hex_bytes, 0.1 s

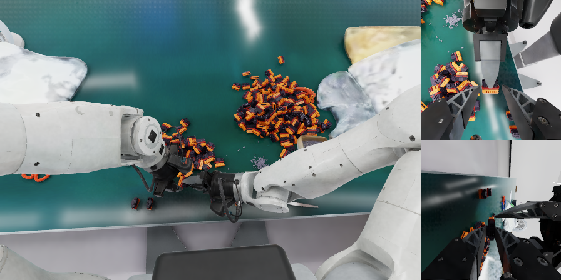R -66 615 195, -89 41 19, -40 -91 9, 14. L -88 599 193, 29 96 -7, -21 -1 -98, 43. Camera 713, 0 88 48, 100 0 0

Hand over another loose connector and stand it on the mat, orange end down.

800800800800800800EAF8017FC7F1800800800733
